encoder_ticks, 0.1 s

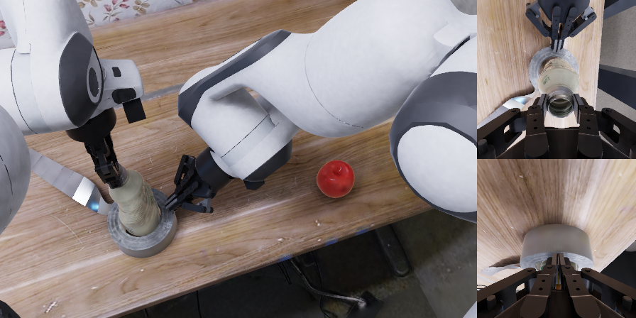R joints 4 21 20 -135 82 146 -7, 446 44 71, 1 70 -71, -100 1 -1, 2. L joints -14 2 0 -127 -3 119 33, 468 127 214, -19 -1 -98, -98 0 19, 33. Camera 53 57 891, 47 -17 -87, -34 -94 0
2089,2286,2277,512,2976,3707,1964,2,1889,2067,2052,600,2014,3396,2425,33

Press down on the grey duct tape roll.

2089,2299,2275,515,2976,3708,1958,0,1892,2084,2054,584,2011,3436,2437,0
